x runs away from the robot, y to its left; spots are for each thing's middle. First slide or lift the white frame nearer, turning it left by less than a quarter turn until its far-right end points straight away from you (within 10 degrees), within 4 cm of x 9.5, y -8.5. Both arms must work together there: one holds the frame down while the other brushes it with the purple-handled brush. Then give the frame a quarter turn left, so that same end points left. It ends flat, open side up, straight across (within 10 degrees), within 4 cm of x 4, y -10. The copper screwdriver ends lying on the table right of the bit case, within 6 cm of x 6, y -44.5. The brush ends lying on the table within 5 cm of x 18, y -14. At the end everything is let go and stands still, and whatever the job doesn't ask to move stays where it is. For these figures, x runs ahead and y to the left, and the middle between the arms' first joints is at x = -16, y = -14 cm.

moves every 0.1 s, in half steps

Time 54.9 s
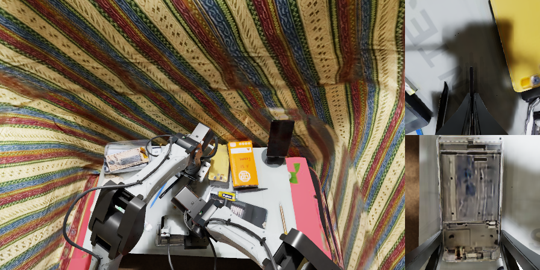C560 R484709284468595497493501600066 L490710332504600509587500451005

R497496503
R497498503
R497498503
R497498503
R497498503
R497498503
R497498503
R497498503
R497498503
R497498503
R497498503
R498502501 L500502500
R498506501 L500504500
R498510501 L500508500
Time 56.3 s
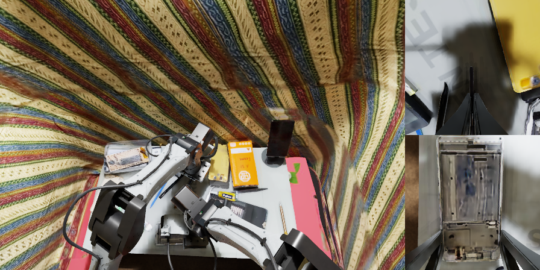C560 R484709285467594498493500600066 L490710332505599509587500451005

R500514500 L500510500
R502516499 L499512498
R506518495 L497514497
R506520493 L497514495
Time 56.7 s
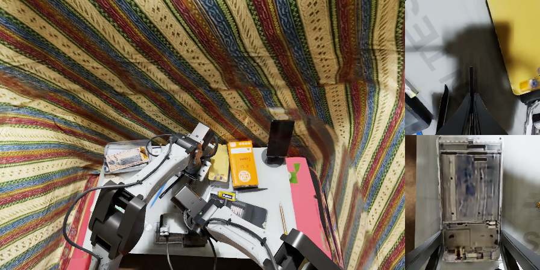C560 R483709286465594499493498600066 L491710333505599510587500451005

R509520492495500496490 L496514493
R509520490495500494490 L496514493
R512520489495500494490 L494514492
R512520489495500494490 L494514492
